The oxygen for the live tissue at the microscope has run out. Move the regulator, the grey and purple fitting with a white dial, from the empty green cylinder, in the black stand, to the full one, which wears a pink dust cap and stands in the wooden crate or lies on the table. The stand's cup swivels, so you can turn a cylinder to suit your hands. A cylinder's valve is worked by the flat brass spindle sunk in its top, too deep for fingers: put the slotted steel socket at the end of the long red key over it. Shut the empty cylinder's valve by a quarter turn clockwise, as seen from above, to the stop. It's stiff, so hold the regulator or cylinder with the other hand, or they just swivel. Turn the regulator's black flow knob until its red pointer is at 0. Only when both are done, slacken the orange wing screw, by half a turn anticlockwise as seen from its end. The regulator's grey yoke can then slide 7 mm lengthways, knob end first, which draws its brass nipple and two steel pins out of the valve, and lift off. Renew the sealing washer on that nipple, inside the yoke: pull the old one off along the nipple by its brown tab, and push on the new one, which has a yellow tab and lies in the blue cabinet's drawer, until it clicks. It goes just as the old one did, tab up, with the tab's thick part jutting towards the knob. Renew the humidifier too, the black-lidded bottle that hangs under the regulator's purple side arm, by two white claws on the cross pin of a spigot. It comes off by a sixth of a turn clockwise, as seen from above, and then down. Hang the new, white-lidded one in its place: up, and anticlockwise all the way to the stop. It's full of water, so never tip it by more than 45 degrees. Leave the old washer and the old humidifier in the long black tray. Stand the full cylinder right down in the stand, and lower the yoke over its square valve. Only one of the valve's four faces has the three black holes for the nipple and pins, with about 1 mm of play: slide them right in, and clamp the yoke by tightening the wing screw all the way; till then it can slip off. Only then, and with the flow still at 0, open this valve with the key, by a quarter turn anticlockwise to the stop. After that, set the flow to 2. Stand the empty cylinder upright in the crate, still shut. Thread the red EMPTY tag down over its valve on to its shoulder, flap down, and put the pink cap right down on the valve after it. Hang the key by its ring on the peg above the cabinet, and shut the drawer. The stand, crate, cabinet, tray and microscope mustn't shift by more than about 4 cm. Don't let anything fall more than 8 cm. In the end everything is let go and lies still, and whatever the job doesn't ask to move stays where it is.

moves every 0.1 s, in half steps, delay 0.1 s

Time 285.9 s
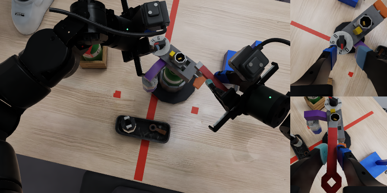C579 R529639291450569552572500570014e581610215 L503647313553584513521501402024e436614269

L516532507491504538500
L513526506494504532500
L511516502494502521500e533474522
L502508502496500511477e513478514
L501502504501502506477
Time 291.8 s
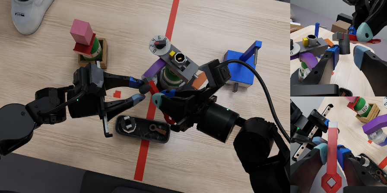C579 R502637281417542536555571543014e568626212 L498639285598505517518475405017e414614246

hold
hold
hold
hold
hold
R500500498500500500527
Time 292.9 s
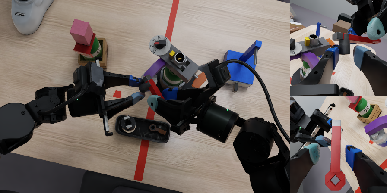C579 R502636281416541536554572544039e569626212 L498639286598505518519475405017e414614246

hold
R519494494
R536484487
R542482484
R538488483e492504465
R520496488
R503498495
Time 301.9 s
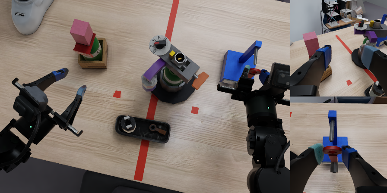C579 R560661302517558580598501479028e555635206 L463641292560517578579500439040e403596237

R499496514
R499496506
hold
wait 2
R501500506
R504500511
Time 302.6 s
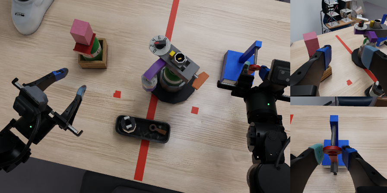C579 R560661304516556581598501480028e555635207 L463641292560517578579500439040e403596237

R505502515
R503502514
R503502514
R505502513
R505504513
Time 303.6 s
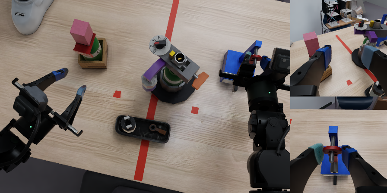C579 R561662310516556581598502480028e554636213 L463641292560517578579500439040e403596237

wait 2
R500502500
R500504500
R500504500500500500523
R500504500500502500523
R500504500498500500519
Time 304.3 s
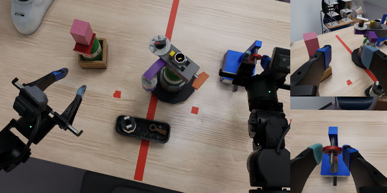C579 R561662311516556581598502480038e554636214 L463641292560517578579500439040e403596237

hold
hold
hold
hold
hold
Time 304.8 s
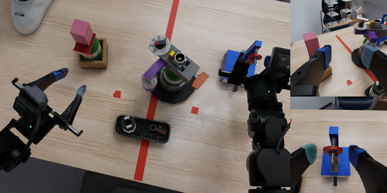C579 R561662311516556581598501480049e554636214 L463641292560517578579500439040e403596237

hold
hold
hold
hold
hold
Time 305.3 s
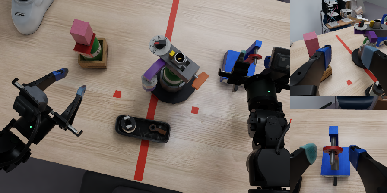C579 R561662311516556581598501480049e554636214 L463641292560517578579500439040e403596237

hold
hold
hold
hold
hold
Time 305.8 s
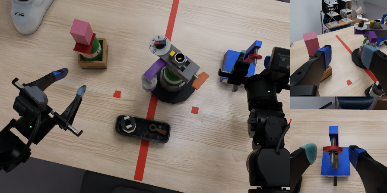C579 R561662311516556581598502480049e554636214 L463641292560517578579500439040e403596237

hold
hold
hold
hold
hold
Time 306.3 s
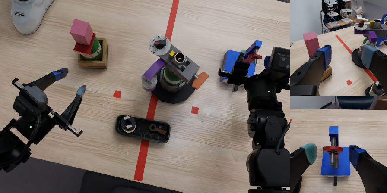C579 R561662311516556581598502480049e554636214 L463641292560517578579500439040e403596237

hold
hold
hold
hold
hold
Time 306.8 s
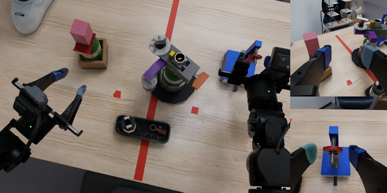C579 R561662311516556581598502480049e554636214 L463641292560517578579500439040e403596237

hold
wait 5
R496500478
R490500457
R490496433502498500500
R493494418502496498500
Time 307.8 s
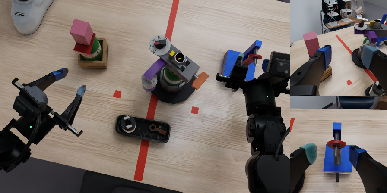C579 R559661307514555582598502481049e555635209 L463641292560517578579500439040e403596237

R501476404506488497500
R503462396508480497500
R509460403507478495500
R505470416505480493500
R503482436501486496500
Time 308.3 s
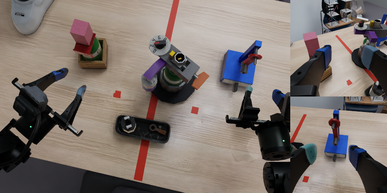C579 R560652287505548588600502493049e559626189 L463641292560517578579500439040e403596237

R500488453500490498500
R498494476500494498500
R498498490
R497498496
R498496498
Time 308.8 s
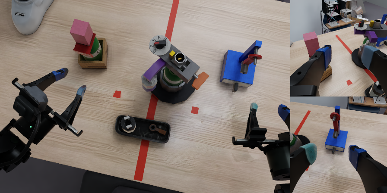C579 R561650279501547588600501499049e561619182 L463641292560517578579500439040e403596237

R498496498
R498496500
hold
hold
hold
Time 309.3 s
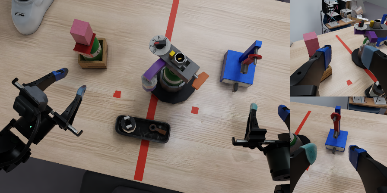C579 R560650279501547588600501499049e561619182 L463641292560517578579500439040e403596237

hold
hold
hold
hold
hold
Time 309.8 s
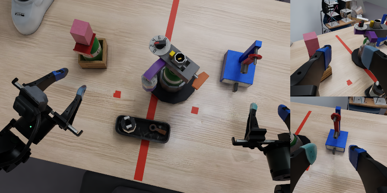C579 R560649279500547588600501499049e561619182 L463641292560517578579500439040e403596237

hold
hold
hold
hold
hold
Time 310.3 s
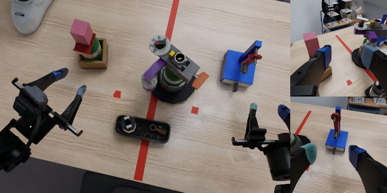C579 R560649279500547588600501499049e561619182 L463641292560517578579500439040e403596237

done
